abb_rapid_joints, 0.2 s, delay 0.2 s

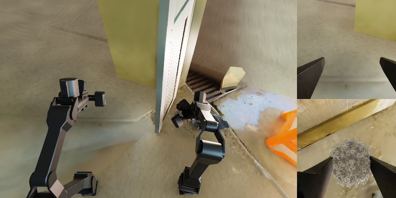R joints -13 101 60 -30 -23 -45, 372 -243 55, 38 32 -87, 61 -79 -3, 52. L joints -1 69 73 -43 -1 1, 354 225 297, 78 -1 -63, -2 -100 -1, 86. Camera -86 -39 908, 56 -2 -83, -1 -100 1
T_ROB_R: MoveAbsJ [-12.5,100.6,59.7,-30.1,-23.3,-45.4], vmax, fine, tool0;
T_ROB_R: g_MoveTo 52.1;
T_ROB_L: MoveAbsJ [-1.2,69.2,73.3,-42.9,-0.5,0.5], vmax, fine, tool0;
T_ROB_L: g_MoveTo 85.9;

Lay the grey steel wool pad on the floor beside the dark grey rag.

T_ROB_R: MoveAbsJ [-12.3,102.0,58.7,-27.9,-22.8,-45.4], vmax, fine, tool0;
T_ROB_R: g_MoveTo 34.3;
